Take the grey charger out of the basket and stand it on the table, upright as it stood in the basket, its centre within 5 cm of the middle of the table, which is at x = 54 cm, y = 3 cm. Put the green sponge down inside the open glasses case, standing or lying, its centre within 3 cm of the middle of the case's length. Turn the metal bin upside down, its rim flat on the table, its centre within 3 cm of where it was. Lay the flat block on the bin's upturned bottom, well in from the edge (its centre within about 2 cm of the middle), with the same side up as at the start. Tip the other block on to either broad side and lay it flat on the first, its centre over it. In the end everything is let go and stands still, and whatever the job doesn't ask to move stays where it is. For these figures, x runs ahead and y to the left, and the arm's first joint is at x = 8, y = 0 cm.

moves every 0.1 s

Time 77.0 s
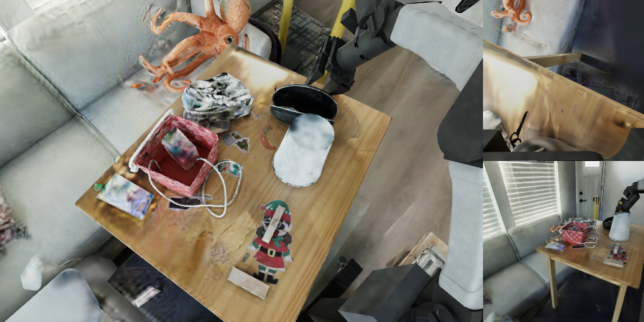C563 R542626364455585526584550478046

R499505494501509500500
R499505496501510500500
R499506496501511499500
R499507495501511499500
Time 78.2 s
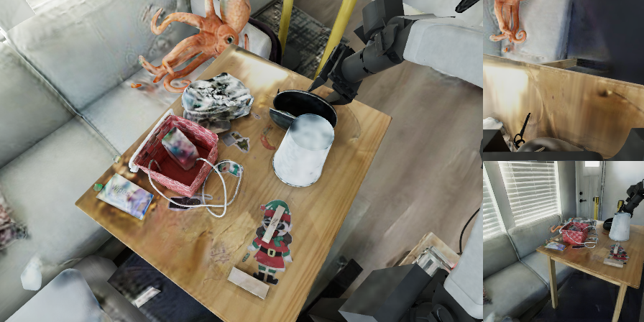C563 R543625359461585536578551463046

R501508501
R502506502
R503504504
R504503506
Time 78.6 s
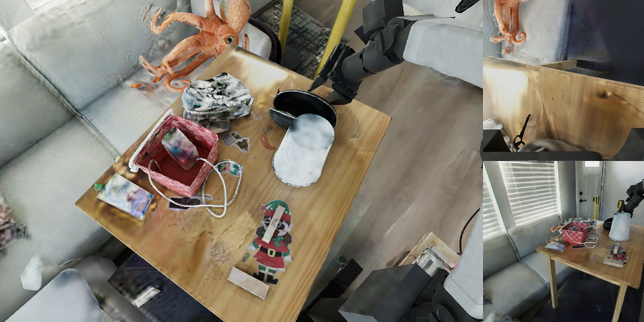C563 R543625359462585536578551463046

R505502508
R506501509
R505505505497501499500
R505512500495501499500
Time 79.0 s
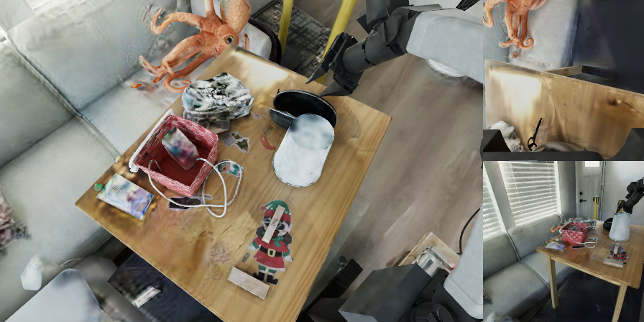C563 R542620363461583541577553466046

R505518496493501499500
R505520494493501499500
R505520495493501499500
R505520495493501499500
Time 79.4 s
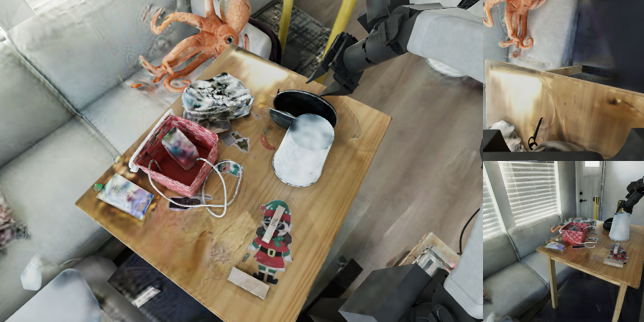C563 R543620363461583540577553465046

R505519496494501499500
R505517497495501499500
R503511498497501499500
R502504500
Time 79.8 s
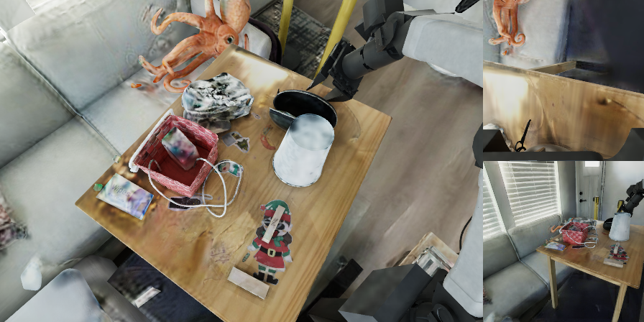C563 R544625361462585536577550461046

hold
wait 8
R501486503
R502474506
R503454504
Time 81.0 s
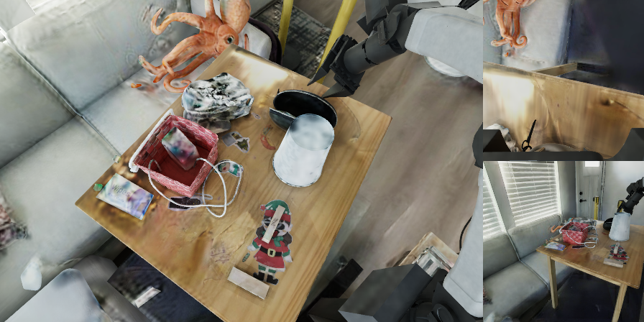C563 R544620364463585538577551463046

R503443498
R499450481496495498492
R495460467494490496492
R490474458493483492500
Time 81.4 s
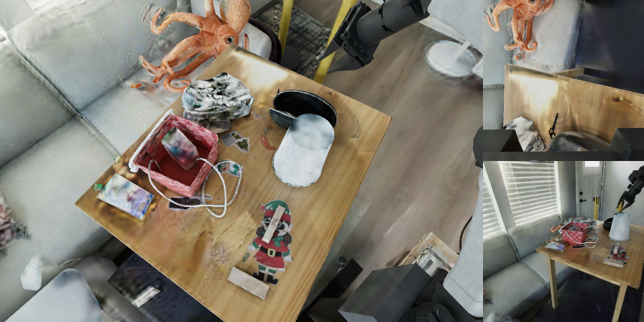C563 R544604364463584539579551466037

R487478455494478490500
R481480456497474489500
R478484457498472488500
R479493458497472488500
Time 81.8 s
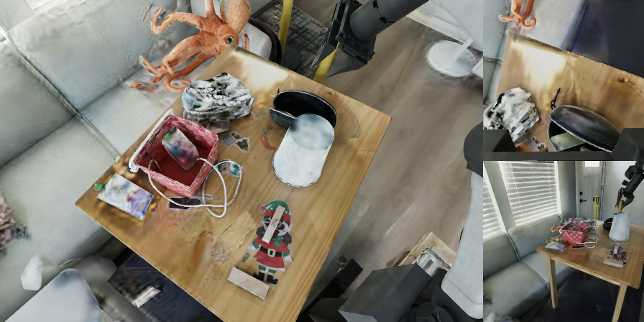C563 R539599354463588529589542484039

R481497460497473487500
R481504464498473487500
R481510466497473487500
R481516469497473487500
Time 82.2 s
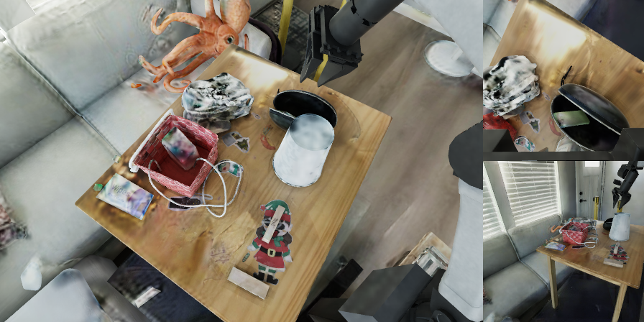C563 R532598345467592521594532508039

R481518472498473487500
R482522475498473487500
R482524477498473487500
R482527480498473487500
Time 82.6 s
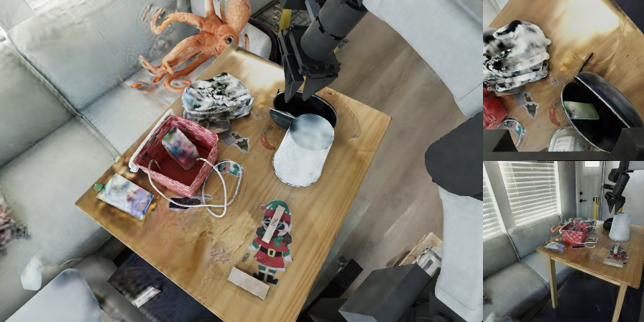C563 R525603338473595513592522532039

R483527483498473487500
R484527484499472487500
R485527485499472487500
R487528485499472487500
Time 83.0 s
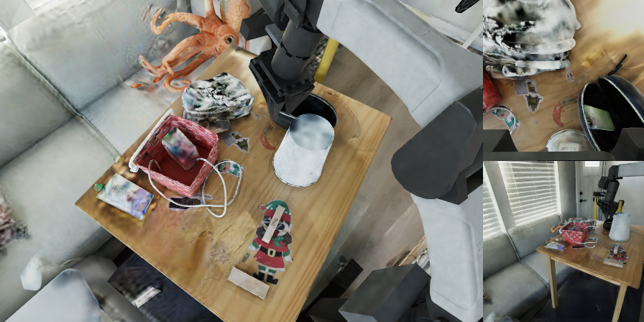C563 R518611334481598507583512555039

R489527487499474488500
R494522491499480491500
R498518491499483492500
R501516492500484492500
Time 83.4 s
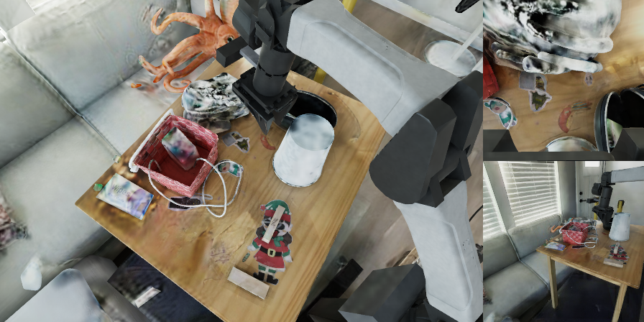C563 R515617331488599505571506570039

R502517491499485493500
R501519490499486493500
R498515492499489495500
R499510495501491497500
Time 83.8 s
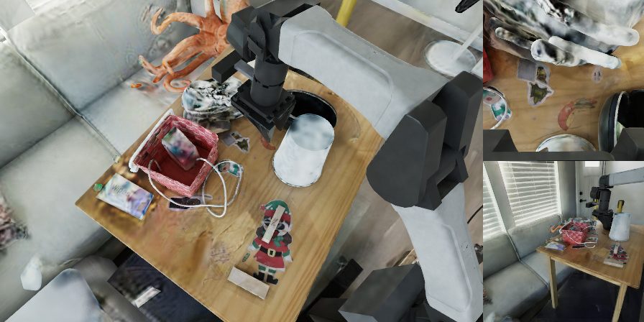C563 R516621329494600502564502576039

R501507496501493499500
R504506494501494499500
R504500494502494500500
R501492498504495502500
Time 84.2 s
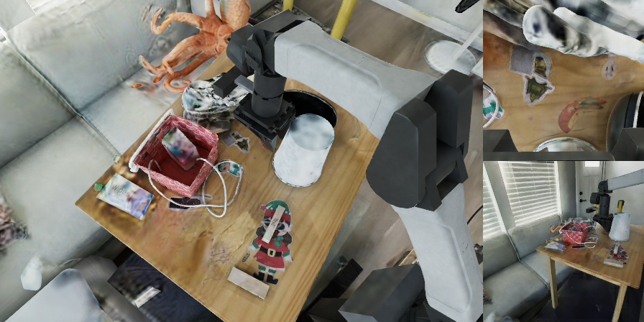C563 R519627326499600497562503578039

R498485502506495503500
R495482504507496504500
R495482503506496504500
R496485502505497504500
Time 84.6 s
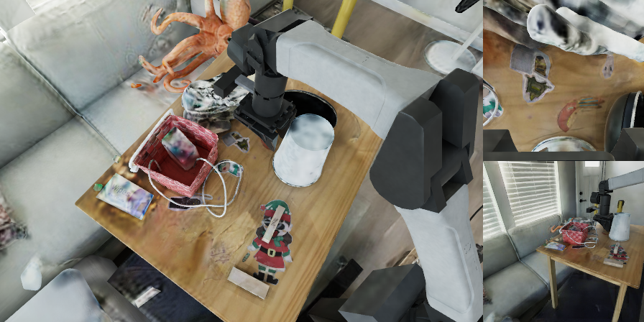C563 R519626326498600499561502579039

R496486501504497503500
R496488501504497503500
R496491500503498502500
R497497499
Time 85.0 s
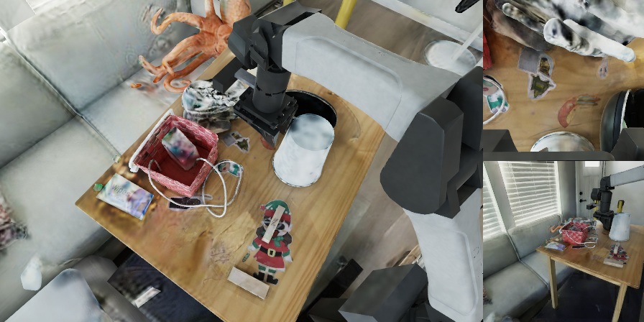C563 R518622327495600503559500581039

R499502499
R501504499
R502504499
R502504499
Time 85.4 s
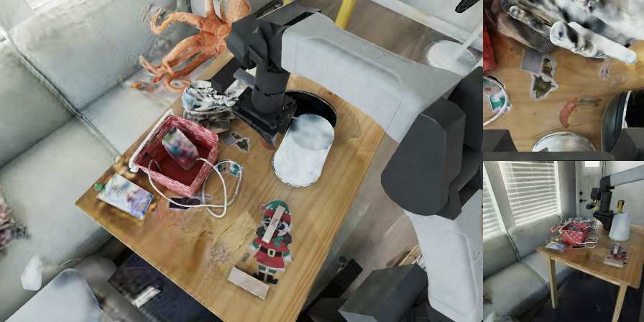C563 R518622327495600503558500581039

R501503500
R501503500
R501502500
R501502500
R501502500
R501502500
R501502500
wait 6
R502502498498500499500
R503502496498500498500
R506502494497500497500
R508502491496499495500
R512503487495499495500
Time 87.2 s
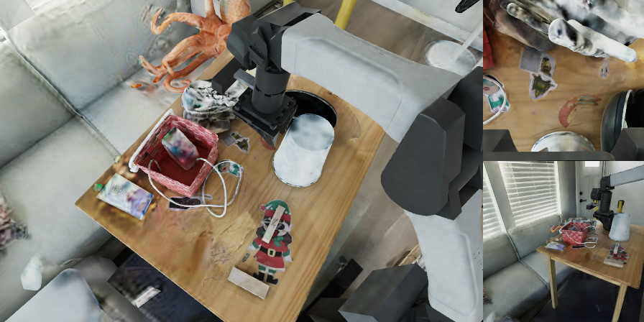C563 R518622327496600503558500581039

R516503483495498495500
R521504480495496495500
R520497482497494497500
R519488487501492499500
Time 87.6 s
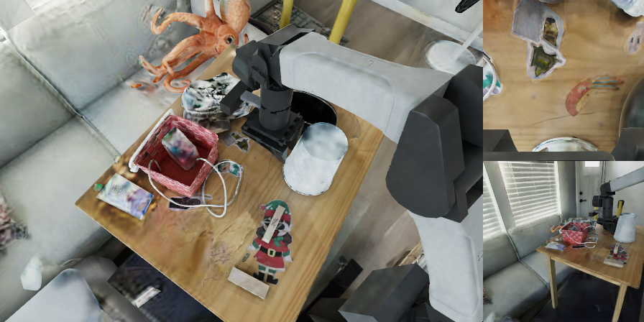C563 R525628319505600493556503583039

R517484492504491501500
R518484493504490502500
R519487493504490501500
R518489495504492501500
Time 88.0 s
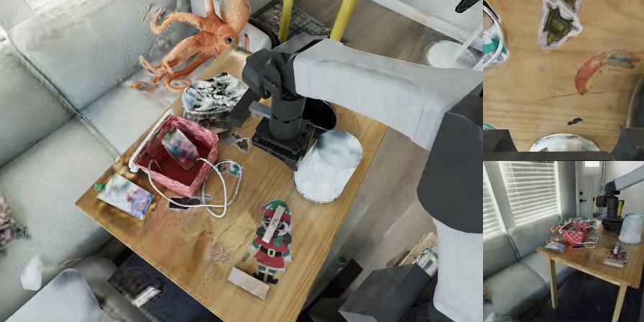C563 R531627314506600493548503588039

R518490497504493501500
R518490498504494502500
R518490498504494502500
R516490498504495502500
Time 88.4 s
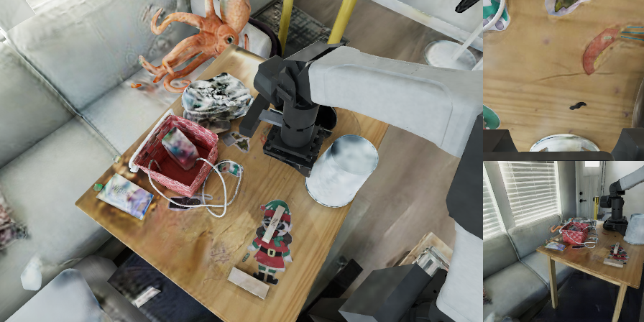C563 R537627311508599493543503590039

R514490499504495502500
R508490502504497502500
R505490504504498502500
R493487510504500502500
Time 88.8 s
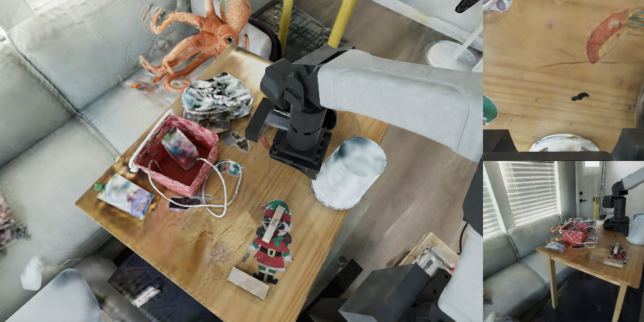C563 R539627310508599493541503591039

R482485515505500503500
R475483518510507504500
R473486517513513504500
R474492508513518504500
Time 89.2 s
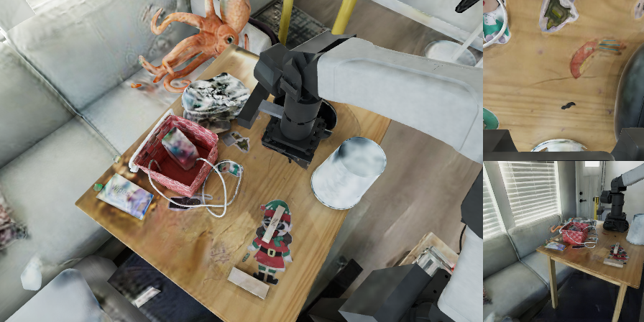C563 R534623315504600502545496589039

R472493507515521505500
R471490506517523506500
R471486504519524507500
R475483496520525508500
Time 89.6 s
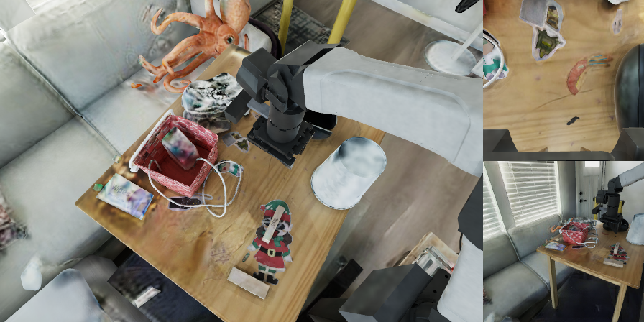C563 R526624314504599515561486578039

R479479490521525508500
R485478486521525509507
R489479486522525510507
R494482485522526510505
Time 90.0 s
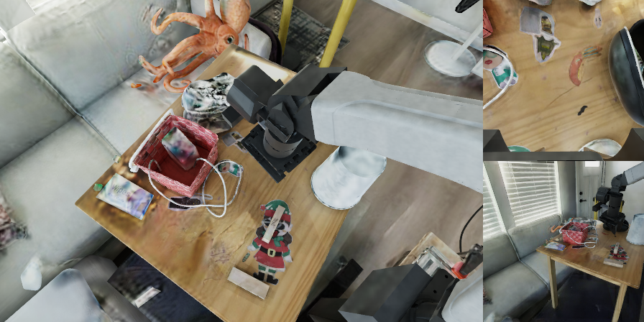C563 R524620307504595531575477561047

R497484485521526510500
R498485485522526510500
R500486485522525511500
R502488485522525511500
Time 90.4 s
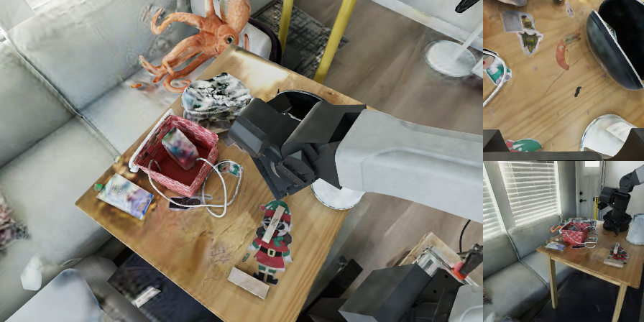C563 R525619301508589544586472543047

R504488486521526511500
R506489487521526511500
R507491487521526511500
R510493486521525511500
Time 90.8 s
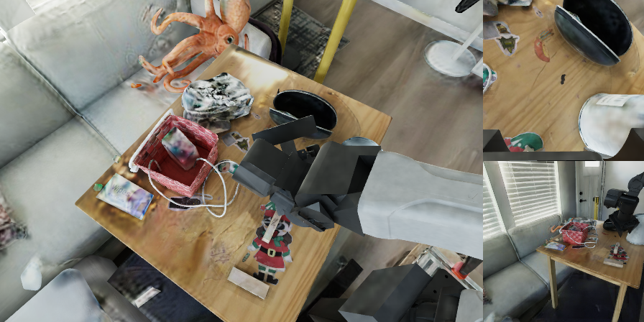C563 R528619294514580559595472515047

R512494486521525511500
R516496487521525510500
R519497488521526509500
R524500490520526508500
